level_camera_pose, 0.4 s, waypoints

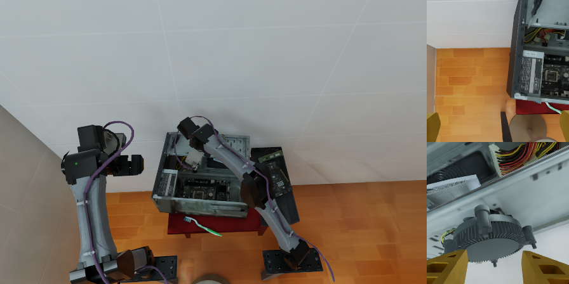R -56 863 566, 4 88 47, -87 -21 45, 37. L -310 680 377, 0 88 48, 100 -2 3, 93. Camera 1108, -1 82 57, 100 2 0
R486716391504588547413479545037 L423670344500588548600498503093

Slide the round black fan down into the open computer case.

R484717388500591541410482540038
